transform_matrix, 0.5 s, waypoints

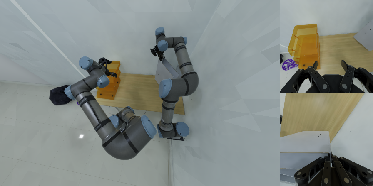R 697 -124 365, 12 -21 -97, 88 48 1, 4. L 382 355 412, 50 -5 -87, -13 -99 -1, 88. Camera -118 13 963, 51 9 -86, 10 -99 -4
right matrix: -0.466 0.876 0.124 0.697 0.851 0.482 -0.209 -0.124 -0.243 0.008 -0.970 0.365; gripper: 0.004
left matrix: 0.859 -0.126 0.496 0.382 -0.116 -0.992 -0.052 0.355 0.498 -0.013 -0.867 0.412; gripper: 0.088

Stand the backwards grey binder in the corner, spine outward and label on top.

right matrix: -0.593 0.694 0.408 0.634 0.770 0.636 0.038 -0.062 -0.233 0.336 -0.912 0.482; gripper: 0.001
left matrix: 0.424 -0.600 0.679 0.432 -0.606 -0.745 -0.280 0.356 0.673 -0.292 -0.679 0.433; gripper: 0.069
